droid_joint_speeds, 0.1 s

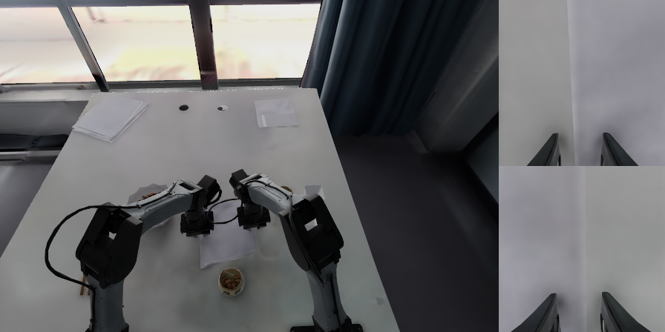R joints 29 120 87 -58 0 24, 336 -94 16, -2 -2 -100, 10 -100 2, 28. L joints -31 118 83 -57 0 -36, 316 88 16, -3 2 -100, 9 -100 -2, 27. Camera -71 -62 857, 63 -2 -78, -4 -100 0

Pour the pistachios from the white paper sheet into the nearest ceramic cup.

[0.00, -0.15, 0.46, -0.57, 0.01, 0.02, 0.71, 0.02, -0.20, 0.36, -0.48, 0.03, 0.02, 0.72]
